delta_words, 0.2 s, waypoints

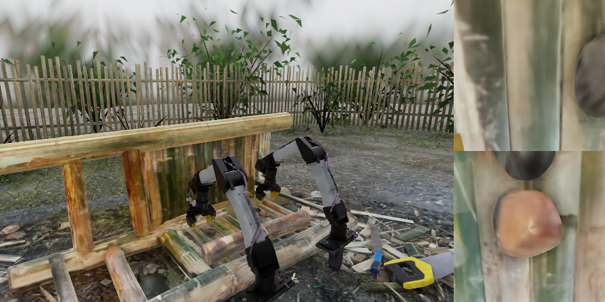R 221 580 1344, -8 99 15, 82 -1 57, 79. L -124 610 1121, -9 98 15, 81 -2 58, 75. Camera 781, 0 22 97, 100 0 0

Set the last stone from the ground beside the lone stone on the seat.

R open 1 L left 27 up 20 near 27 tipaway 3 cw 2 tipleft 2
